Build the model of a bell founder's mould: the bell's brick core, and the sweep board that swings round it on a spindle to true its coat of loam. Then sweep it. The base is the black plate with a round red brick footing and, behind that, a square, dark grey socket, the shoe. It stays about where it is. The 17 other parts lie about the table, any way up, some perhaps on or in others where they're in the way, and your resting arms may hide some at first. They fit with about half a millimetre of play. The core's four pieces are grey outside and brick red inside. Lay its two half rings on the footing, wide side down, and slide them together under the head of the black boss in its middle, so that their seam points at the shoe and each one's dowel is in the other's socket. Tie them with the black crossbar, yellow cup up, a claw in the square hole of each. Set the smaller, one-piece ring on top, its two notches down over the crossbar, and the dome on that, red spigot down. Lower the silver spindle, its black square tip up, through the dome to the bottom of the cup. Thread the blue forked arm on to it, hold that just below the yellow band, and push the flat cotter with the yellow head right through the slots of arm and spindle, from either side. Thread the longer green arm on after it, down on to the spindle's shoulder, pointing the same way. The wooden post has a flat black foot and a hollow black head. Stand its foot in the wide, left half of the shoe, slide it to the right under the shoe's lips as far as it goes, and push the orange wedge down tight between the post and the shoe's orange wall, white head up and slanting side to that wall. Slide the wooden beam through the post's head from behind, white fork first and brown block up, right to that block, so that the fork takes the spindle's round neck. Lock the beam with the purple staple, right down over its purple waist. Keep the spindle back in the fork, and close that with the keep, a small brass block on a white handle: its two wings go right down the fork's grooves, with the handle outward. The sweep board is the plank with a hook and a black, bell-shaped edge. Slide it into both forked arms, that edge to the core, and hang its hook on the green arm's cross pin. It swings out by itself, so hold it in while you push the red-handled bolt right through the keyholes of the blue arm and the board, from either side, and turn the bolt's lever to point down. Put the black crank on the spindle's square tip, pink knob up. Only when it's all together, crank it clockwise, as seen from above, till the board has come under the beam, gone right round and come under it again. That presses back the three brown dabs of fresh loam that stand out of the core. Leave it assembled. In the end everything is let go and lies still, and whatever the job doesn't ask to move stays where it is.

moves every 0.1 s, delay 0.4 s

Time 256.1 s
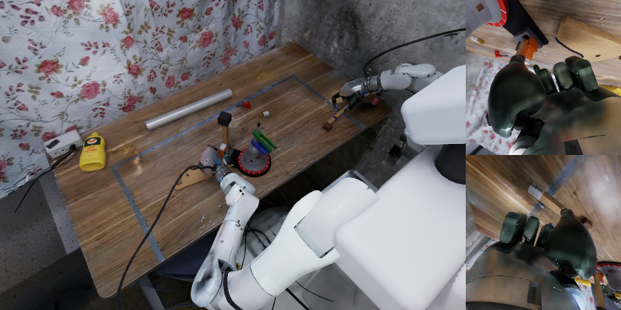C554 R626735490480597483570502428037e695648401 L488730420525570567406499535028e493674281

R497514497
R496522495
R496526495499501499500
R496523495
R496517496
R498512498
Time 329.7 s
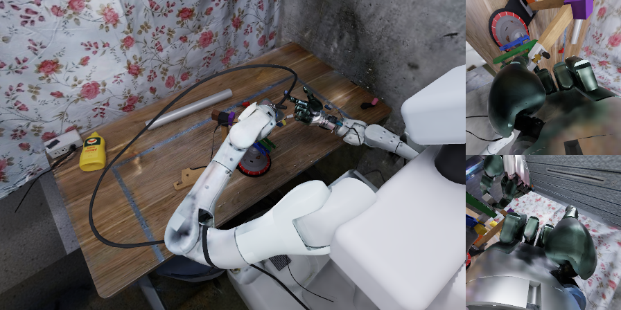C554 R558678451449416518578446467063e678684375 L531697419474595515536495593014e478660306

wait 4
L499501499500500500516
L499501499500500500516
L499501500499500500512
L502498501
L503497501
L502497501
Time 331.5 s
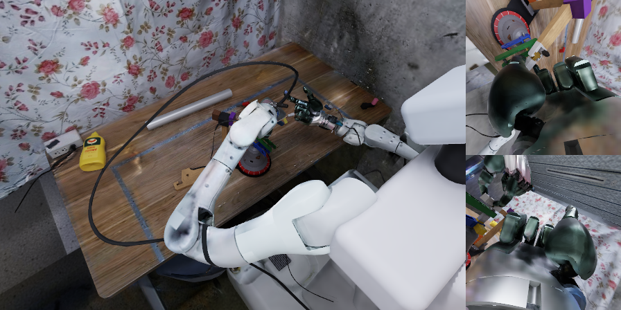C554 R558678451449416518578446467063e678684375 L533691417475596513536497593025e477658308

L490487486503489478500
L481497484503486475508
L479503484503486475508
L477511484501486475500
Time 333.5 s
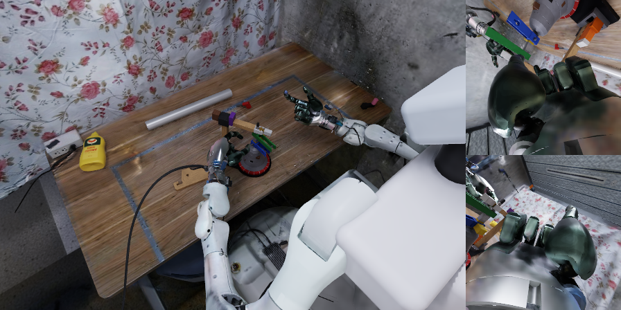C554 R558678451449416518578446467063e678684375 L511703410574534559439496579032e506676264

L503502503
L501502501
hold
hold
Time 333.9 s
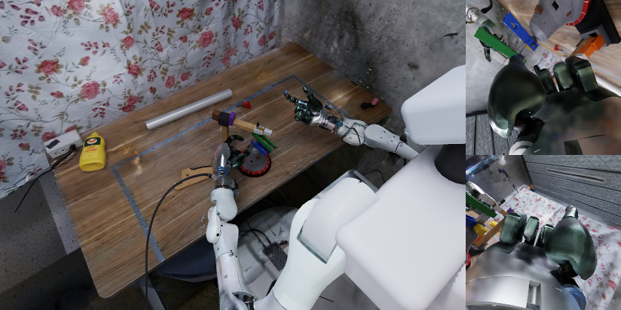C554 R558678451449416518578446467063e678684375 L513707413574526562435500576032e511681267

hold
hold
L507502505500499501500
L513504509
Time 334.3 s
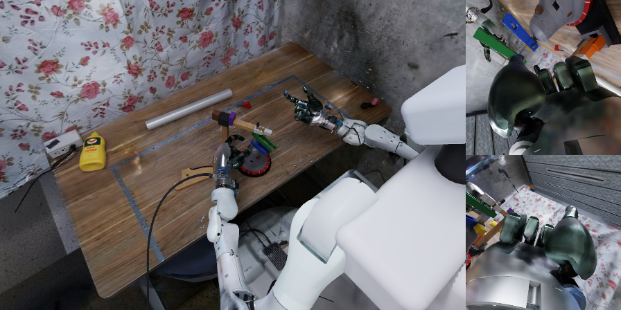C554 R558678451449416518578446467063e678684375 L513707413574526562435500576032e511682268

L517504512
L515504512
L512503511501499500500
L508503507
L507503506
L505503505
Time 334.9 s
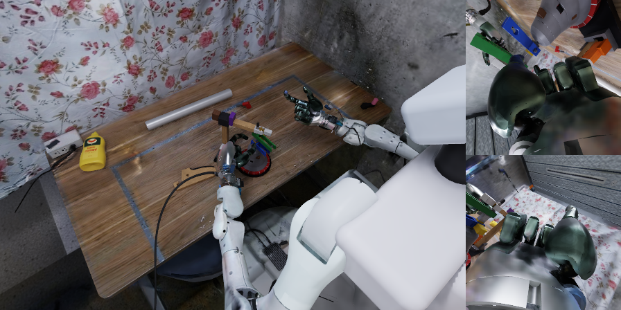C554 R558678451449416518578446467063e678684375 L518709417573527563435499576032e513684269

L505502505
L504502504
L505502505
L505502505
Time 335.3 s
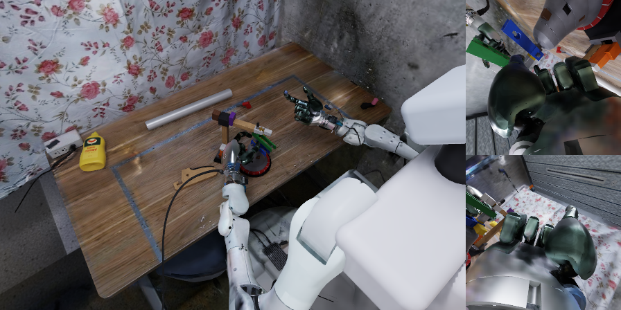C554 R558678451449416518578446467064e678684375 L521710420572526564434499575032e515686272

L503501503
hold
L500501500500500500467
L500501500500500500467
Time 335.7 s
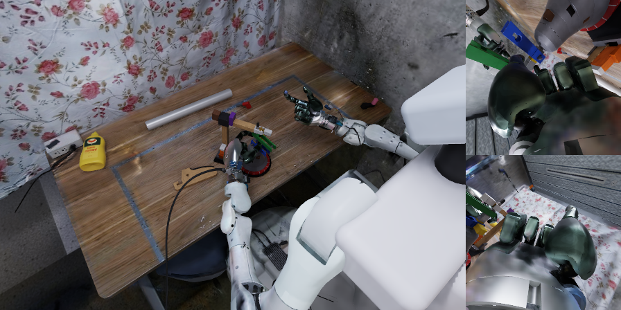C554 R558678451449416518578446467064e678684375 L523711421572526564434499575032e516686273

L500501500500500500489
L500501500499500500490
L500501500499500500490
L500501500500506500490
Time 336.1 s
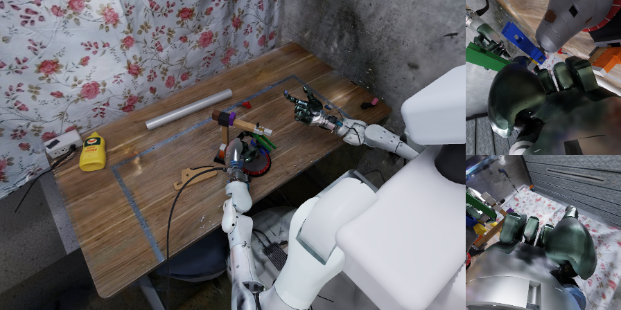C554 R558678451449416518578446467064e678684375 L523710422572526564434499575013e516687273

L500501500500511500490
L499501500500514501490
L499501501500514501490
L499501501499514501490
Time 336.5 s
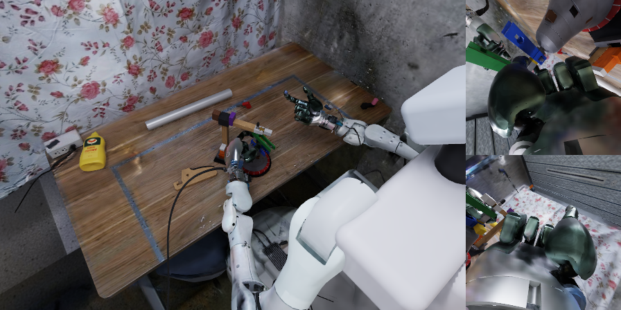C554 R558678451449416518578446467064e678684375 L524711422574526562436499577013e514686275

L499501501499514501490
L499501501500509501490
L499501501500503501490
hold
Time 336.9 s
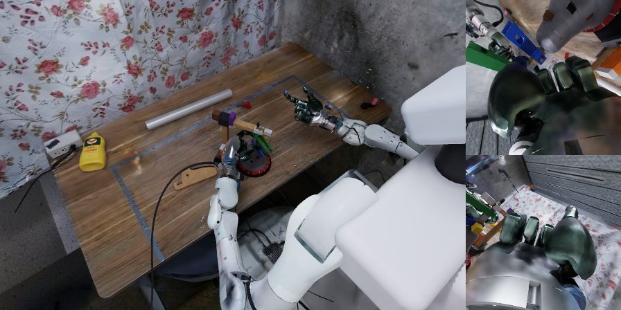C554 R558678451449416518578446467064e678684375 L524711421585526547452499588013e508686281

hold
hold
L499501500500500500517
L499501500500500500517
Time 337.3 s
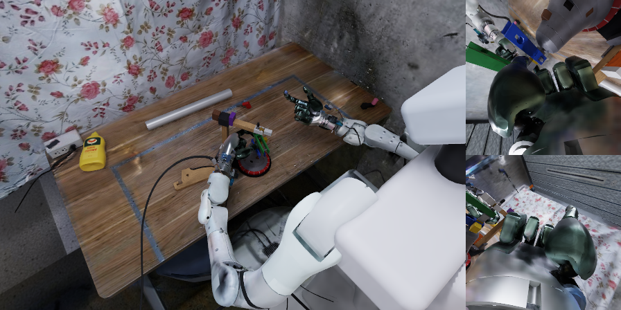C554 R558678451449416518578446467064e678684375 L524711422588526540459499591013e505685286

L499501500500500500512
L501498500
L501498500
hold
hold
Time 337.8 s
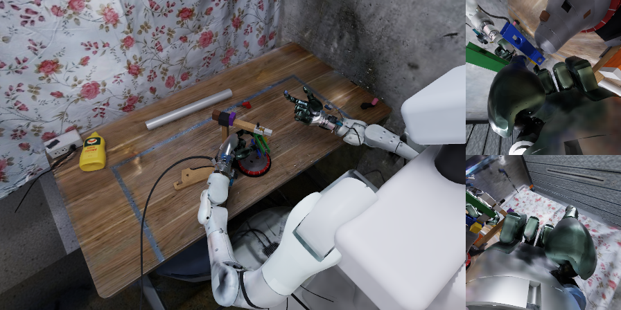C554 R558678451449416518578446467064e678684375 L523711422588527540459499591024e505685286

L493497497
L486495494
L474493490
L468491487
L474496489
L484501492
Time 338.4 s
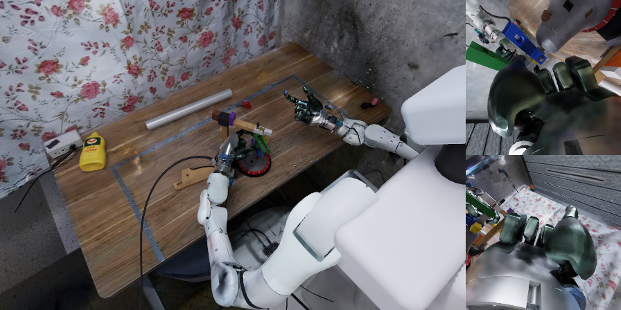C554 R558678451449416518578446467064e678684375 L522710420588526539460499591024e504684285

L487506490498500503500
L482508488497500505500
L475509486496500509540
L471511485495500511540
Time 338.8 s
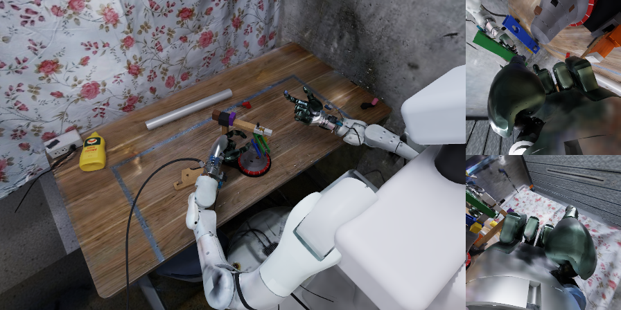C554 R558678451449416518578446467064e678684375 L513708416588526540459499591024e501681283

L463509486493499515537
L458509487492499518520
L451507489491500522510
L447509491489500525500
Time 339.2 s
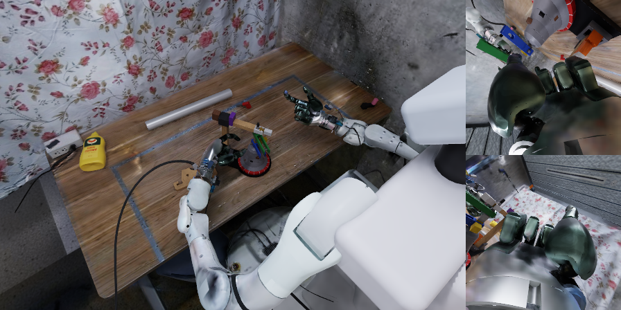C554 R558678451449416518578446467064e678684375 L505712411585537537460499592061e497677281

L446510493489500527500
L449512493490501527500
L452518493490501526500
L453522493489500525500
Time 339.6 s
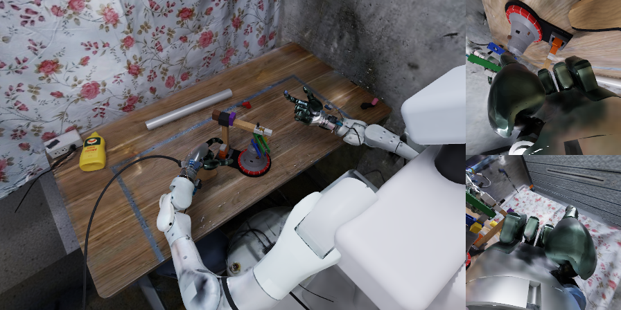C554 R558678451449416518578446467064e678684375 L487718406570565530460501592080e490669278

L464524494491500521500
L473524496493500518500
L486520498496500511500
L495514500498500505500
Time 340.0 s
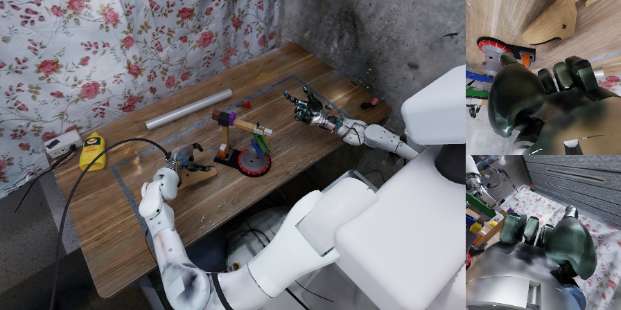C554 R558678451449416518578446467064e678684375 L468726403540590517461500592080e485662279

L499509501
L499506501
L499502501
hold
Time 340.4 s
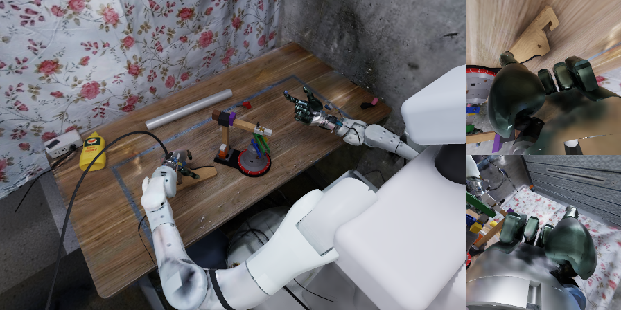C554 R558678451449416518578446467064e678684375 L460734401524597510461500592080e483661280

hold
hold
L502508501
L504516502500501500500
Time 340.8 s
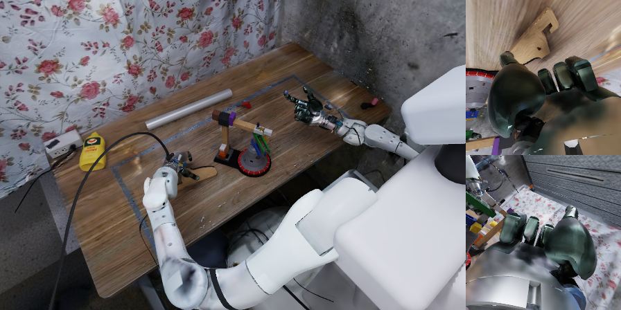C554 R558678451449416518578446467064e678684375 L460736402523597510461500592080e484663281

L507524502
L507526503
L506522502
L505517501
L503511501
L502509501
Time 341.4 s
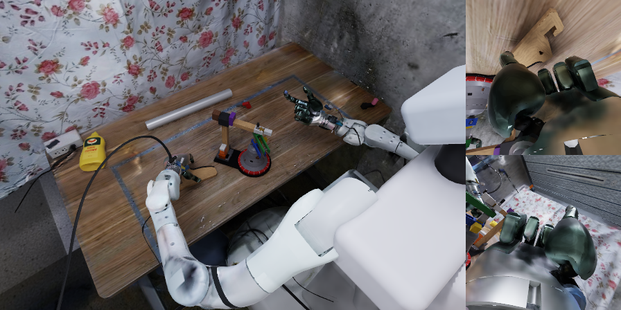C554 R558678451449416518578446467064e678684375 L462744402523597510462500592080e485665283

L501505501
hold
L500499500500500500460
L500499500500500500460
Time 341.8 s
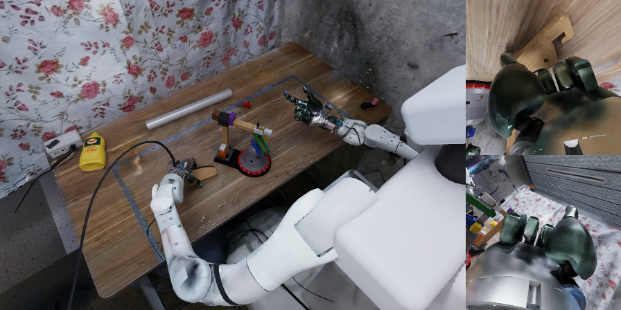C554 R558678451449416518578446467064e678684375 L463748403523597510462500592080e486667285

L500501500500500500460
L500501500500500500460
L500500500500500500460
L500496500
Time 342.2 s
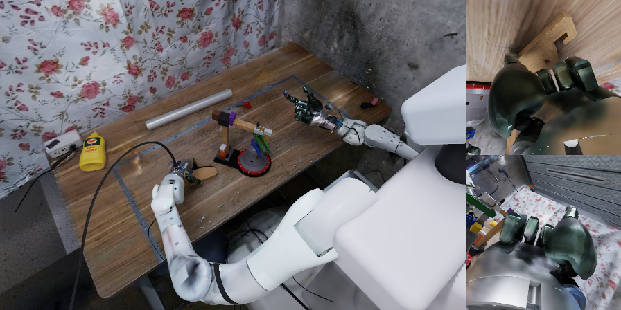C554 R558678451449416518578446467064e678684375 L463749403524597510462500592062e486668285

L500492500
L500482500
L499474500
L499471500
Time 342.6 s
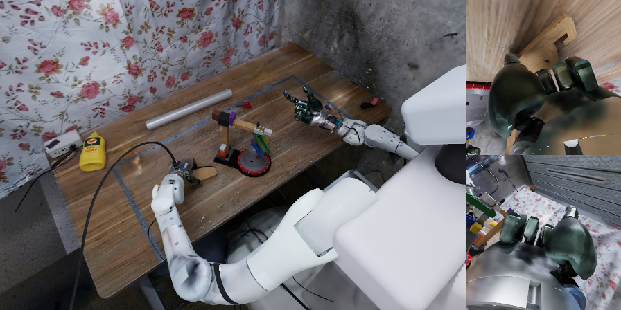C554 R558678451449416518578446467064e678684375 L463749403523597510462500592062e486667285

L499472500
L500484500
L500493500
hold
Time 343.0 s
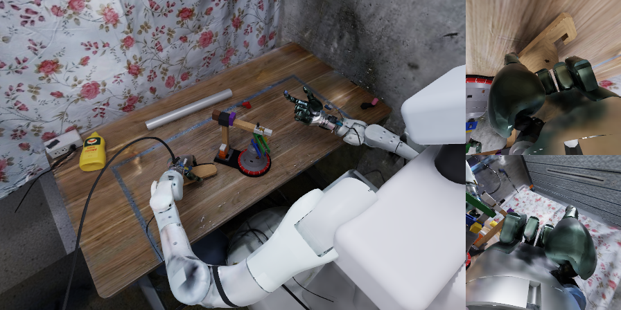C554 R558678451449416518578446467064e678684375 L463739403524597510462500592062e485665283

hold
hold
hold
hold
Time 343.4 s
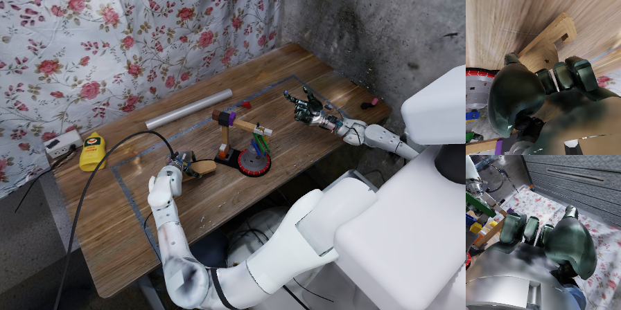C554 R558678451449416518578446467064e678684375 L464737403523597510462500592062e484663281

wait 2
R501502500 L497492498
R502504499501499499500 L494485496
R499507501505498496500 L493467498502504504490
R495508502508496494500 L495454501503507508490
R489505506512494492467 L499441508505510512490
R484504507514493489467 L502437512506512514490
R481501509515493489487 L505435517507514516490
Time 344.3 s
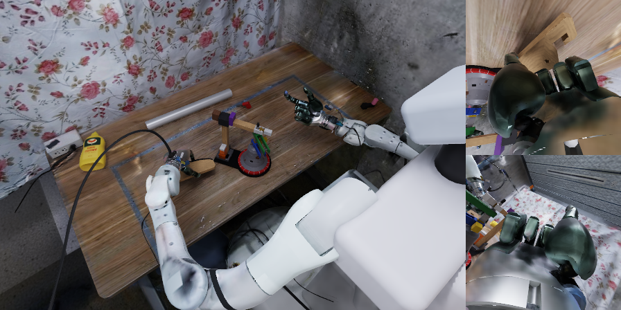C554 R558679451447416515577446467064e678683377 L462731402523597510463499593062e483660280

R480500508515492489500 L505435519507514517490
R478500508515492489500 L507435523508515517490
R478499508515493489500 L508435525508515517490e492496518
R477498508514493489500 L511437531508514517490e491501526
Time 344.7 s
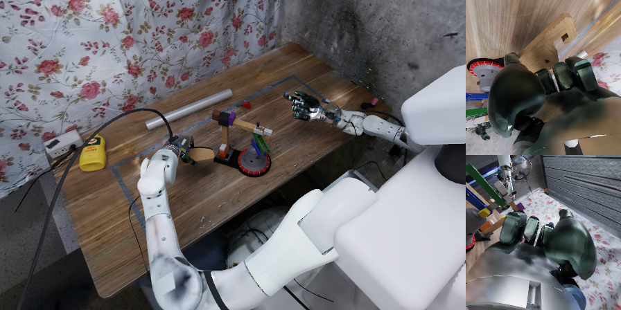C554 R552681453435425492572442462030e677680390 L463706406505599515482486597062e479651279

R476498508514492488500 L515438536509514516490
R475498508515492488500 L522443541509515516490
R475497507515493489500 L525449544508515516490
R474497506515493489500 L533457548508515516490
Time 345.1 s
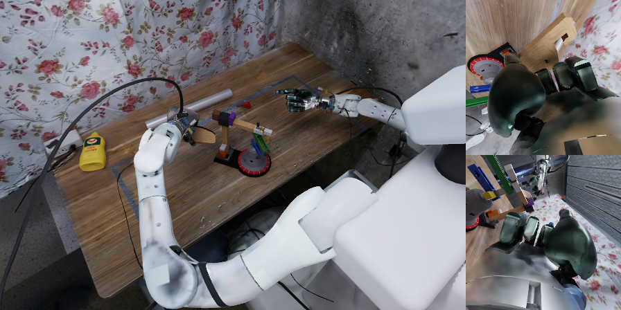C554 R543681456426440470567439457030e673675404 L467684415486596524506477597062e475648286

R473497505515492489500 L537463549508515516490
R471496505515492489500 L545475547507515515490
R469496503514492489500 L550483546507515515490
R472495499512494491500 L545495535506512511490
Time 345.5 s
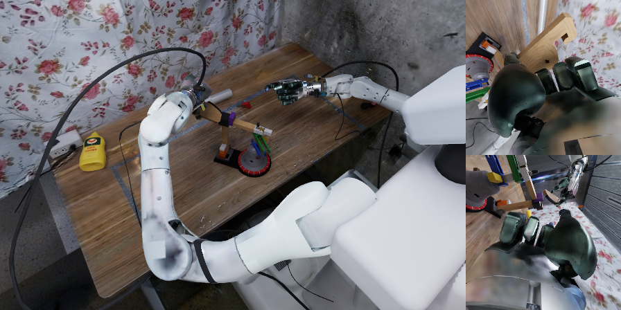C554 R534680458422458453562439451030e667670415 L475669429473589536528472592062e473649299

R474495497509495493500 L540502525504509507490
R482498494505496495500 L525508515502504504490
R488498495503498497500 L519508510501503502490
R494501497 L510506505
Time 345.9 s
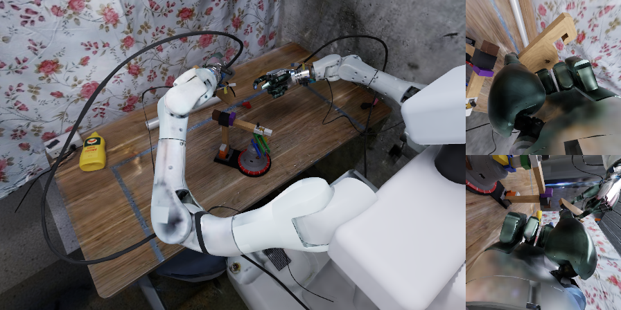C554 R522679460423482438558441445030e657664426 L492663447463579549550472582062e474650315

R495499497 L507505503
R498499498 L503503502
L502502501
hold
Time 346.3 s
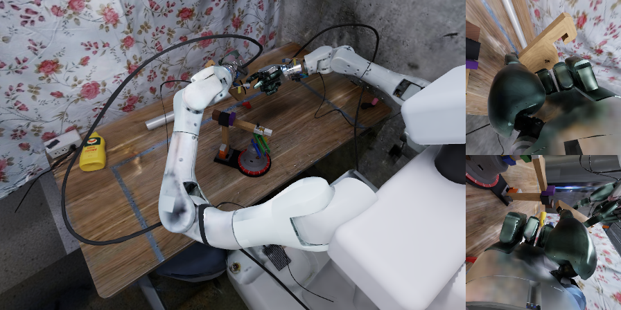C554 R517678458424488436557441444030e653662430 L498666450463577552554473580062e475652319

hold
hold
R494499495
R487498489
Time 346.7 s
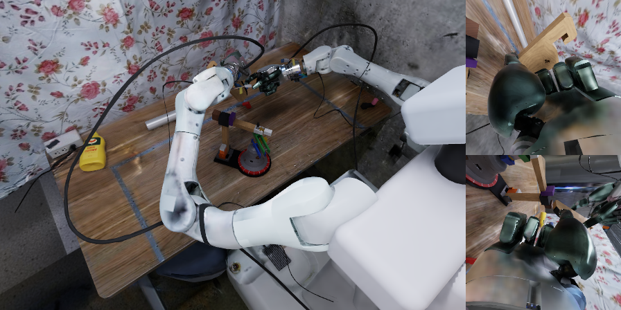C554 R517678458424488436557441443030e652663430 L499666451463577552554473580062e475652320

R484496485
R485496486
R488497489
R491498491
R493499493
R494499494
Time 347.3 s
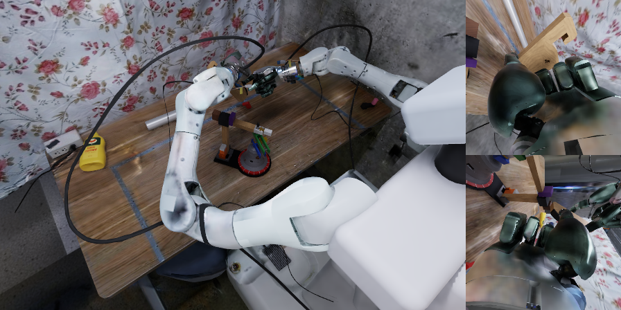C554 R511677453424488436557441443030e650664430 L499666451463577552554473580062e475652320

R494498494
R495498495
R494498495
R494499495
